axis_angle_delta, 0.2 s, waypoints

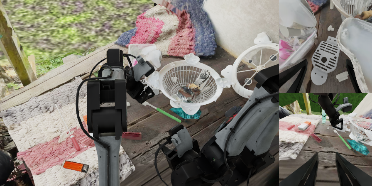R 168 -49 74, 93 7 -35, 11 -99 10, 44. L 441 -129 35, 10 -72 -69, -99 -10 -4, 97. Camera -227 280 896, 57 -33 -75, -51 -86 -1

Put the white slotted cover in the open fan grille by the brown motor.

right position: 0.0 0.0 0.0; rotation: -0.72 0.69 -0.12 0.1; gripper: 4.4
left position: 0.3 0.1 -0.6; rotation: 0.77 0.03 0.64 1.6; gripper: 9.8
